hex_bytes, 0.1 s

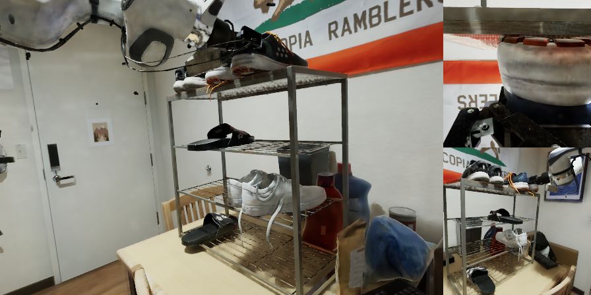R 99 -170 722, 75 23 61, -63 1 77, 82. Camera 524, -1 12 99, 100 7 0

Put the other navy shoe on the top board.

8008037F98067F67FE000
